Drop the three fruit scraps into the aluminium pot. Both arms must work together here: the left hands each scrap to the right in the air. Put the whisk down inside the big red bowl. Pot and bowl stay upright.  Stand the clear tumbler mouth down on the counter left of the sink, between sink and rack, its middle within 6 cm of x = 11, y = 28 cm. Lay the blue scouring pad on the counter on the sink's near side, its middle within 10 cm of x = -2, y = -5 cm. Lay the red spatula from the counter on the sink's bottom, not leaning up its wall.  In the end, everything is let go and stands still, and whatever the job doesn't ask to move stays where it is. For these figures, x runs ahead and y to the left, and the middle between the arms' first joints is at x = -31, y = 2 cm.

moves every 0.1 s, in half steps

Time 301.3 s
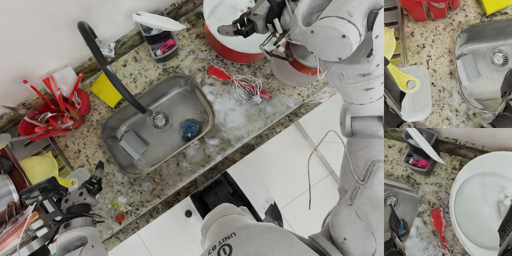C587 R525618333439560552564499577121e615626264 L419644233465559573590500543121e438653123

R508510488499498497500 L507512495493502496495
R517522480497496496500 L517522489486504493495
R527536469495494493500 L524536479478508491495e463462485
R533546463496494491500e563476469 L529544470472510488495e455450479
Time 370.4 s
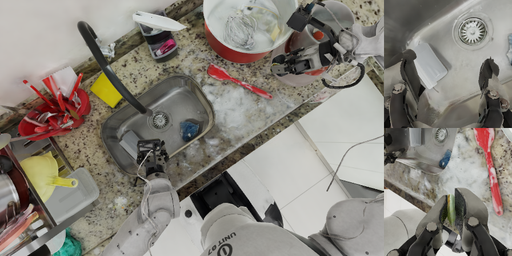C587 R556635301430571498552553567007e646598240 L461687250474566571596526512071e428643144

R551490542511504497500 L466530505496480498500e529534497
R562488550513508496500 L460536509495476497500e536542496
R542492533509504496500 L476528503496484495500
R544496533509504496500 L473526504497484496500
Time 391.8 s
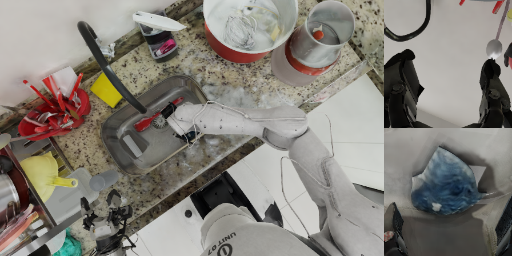C587 R498731264505600492573502569115e568644260 L430645215478500597403500478074e491653089

R510544485e489504495
R506530496
R497520501
R497512496500500500469
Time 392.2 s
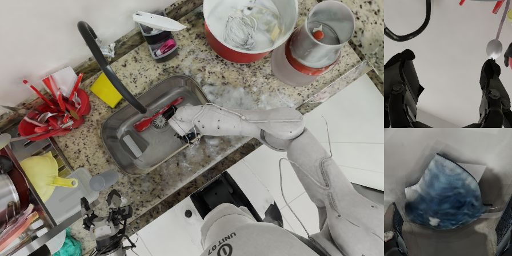C587 R498736264505600491572502569110e567644259 L430645215478500597403500478074e491653089

R501508494498500499469
R504508493498500499480
R504508493498500499494
R504508493498500499494
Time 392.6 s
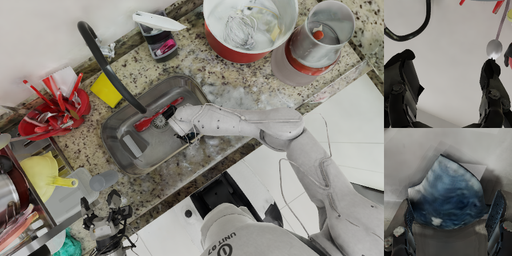C587 R498736264505599491572502569090e567644259 L430645215478500597403500478074e491653089

R504508493498500499494
R496506500502504501504
R487506507504506502500
R480506512504508505500
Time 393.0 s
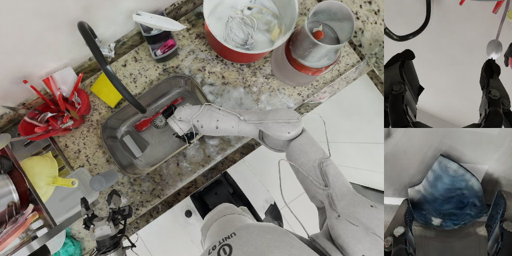C587 R496736265504600493574502567090e566644258 L430645215478500597403500478074e491653089

R479504514506510505500
R479506514506510505500
R479506514506510505500
R481504515506510505500
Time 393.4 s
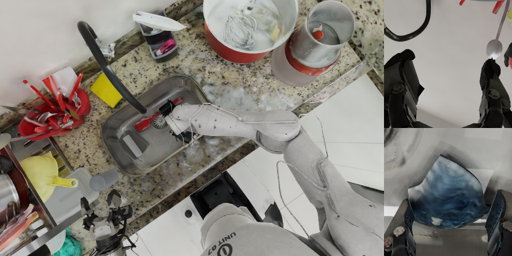C587 R492736268500600497579502562090e564645257 L430645215478500597403500478074e491653089

R484504514504510505500
R492506507504506502526
R497506501500502500526
R500504496498500499518
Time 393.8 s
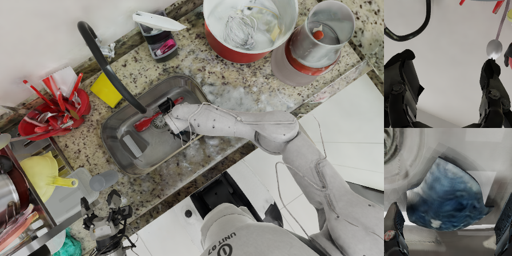C587 R490737270498600499581502559114e563645257 L430645215478500597403500478074e491653089

R500502496
R500502496
R500502496
R500502496
R500478496
R499454497
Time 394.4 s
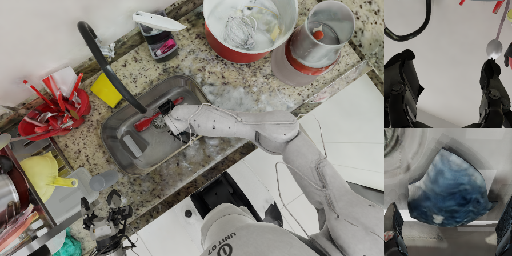C587 R491735268499600497581502559115e563645257 L430645215478500597403500478074e491653089

R496448507502486501500
R492454516504474502500
R494472512504466502500
R495484513504464502500
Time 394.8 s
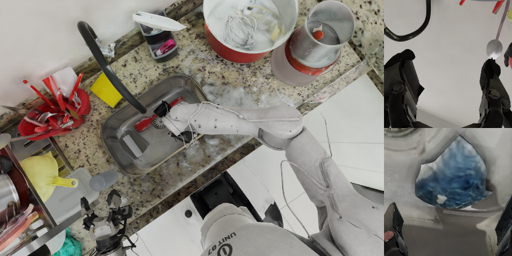C587 R490729268499600497568503574115e564641260 L430645215478500597403500478074e491653089

R498490513504464502500
R495490513504462500500
R495488513503462499500
R494488512502464501500
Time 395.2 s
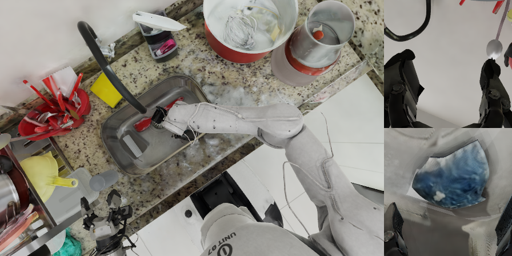C587 R490729268499600496545503589115e563639261 L430645215478500597403500478074e491653089

R494490512504464502500
R494490512504462500500e486472511
R494490512503462499500e484470510
R492488516504462500500
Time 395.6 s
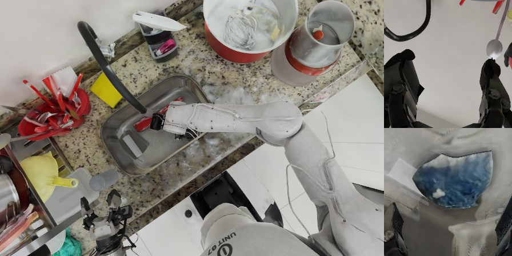C587 R490728268500600496518504598115e561635262 L430645215478500597403500478074e491653089

R493488514504464502500
R492488512504464502500
R494488512504462502500
R492490512502462501500
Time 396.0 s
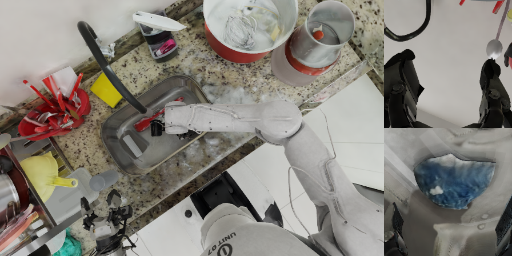C587 R489728268501600496490504599115e559633263 L430645215478500597403500478074e491653089

R492490512502462501500
R492490512504464502500
R494488512504464502500
R493488510502462501500
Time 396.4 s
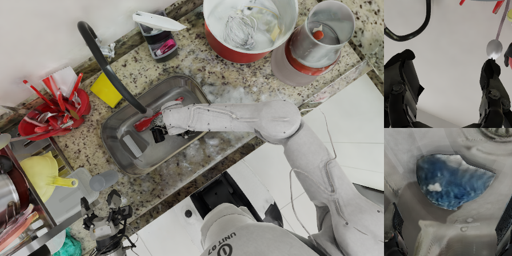C587 R489727269502600497463504593115e558631263 L430645215478500597403500478074e491653089

R491488509502464501500
R492490512504466502500
R494490512504474502500
R495490511502480501500
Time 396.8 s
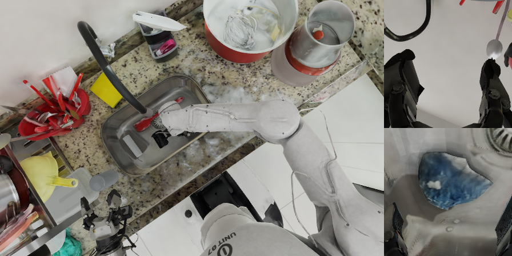C587 R488727269502600497444504583115e557630263 L430645215478500597403500478074e491653089

R494490508502490501500
R495492511
R495492511
R496492512
R497492510
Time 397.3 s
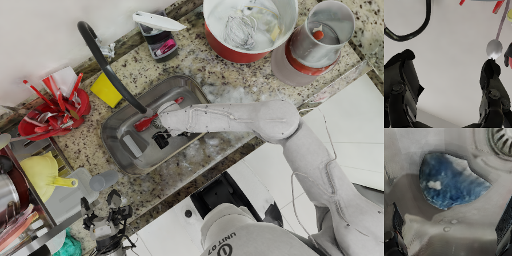C587 R488726269502600497442504581115e556630263 L430645215478500597403500478074e491653089

R497492510
R496494507
R498498504
hold
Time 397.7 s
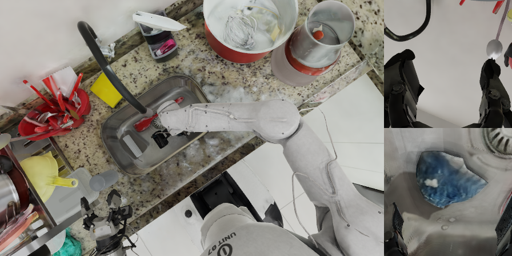C587 R488726270502600498442503581115e556629263 L430645215478500597403500478074e491653089

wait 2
R500504504500506500500
R502508505500514500500
R504512506500524500500
R504518502498528499500
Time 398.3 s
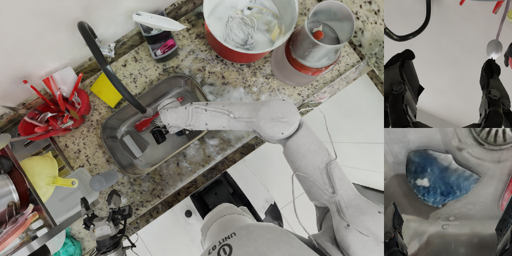C587 R487726273501600499452501588115e556630263 L430645215478500597403500478074e491653089

R507534499498524499500
R507542495498522499500
R507544490496512498500
R504542488
